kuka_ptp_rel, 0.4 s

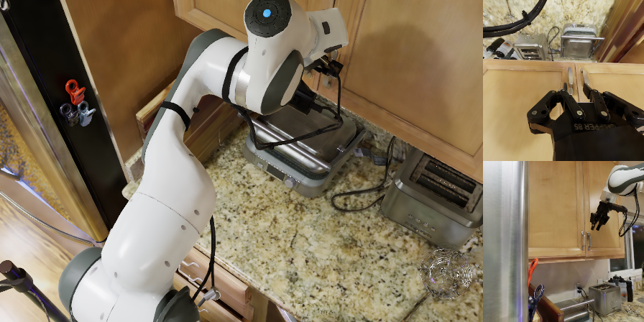R joints -2 -16 -1 -99 -4 118 6, 589 -40 673, 57 -8 -82, 14 99 0, 41. Camera -134 -256 1480, 47 25 -85, 48 -88 0

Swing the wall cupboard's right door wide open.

PTP_REL {A1 -0.45, A2 1.23, A3 -0.03, A4 -3.19, A5 0.14, A6 4.45, A7 -0.30}
GRIP(41.5)
